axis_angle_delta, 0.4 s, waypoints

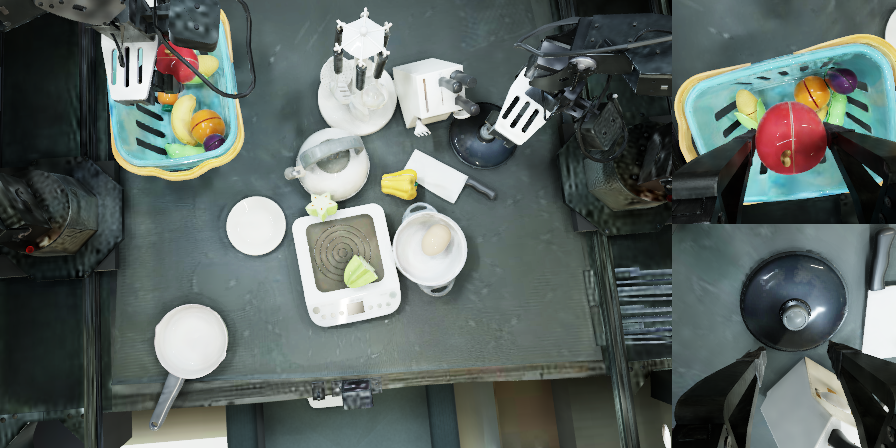R 92 -258 88, 0 0 -100, -76 65 0, 47. L 160 208 195, 11 -20 -97, -99 10 -13, 49. Camera -133 20 733, 12 -1 -99, -8 -100 0

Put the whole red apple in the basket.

right position: 0.0 -0.1 -0.2; rotation: -0.69 0.20 0.69 0.6; gripper: 4.6
left position: 4.1 0.7 -9.0; rotation: 0.16 0.93 0.32 1.9; gripper: 0.8
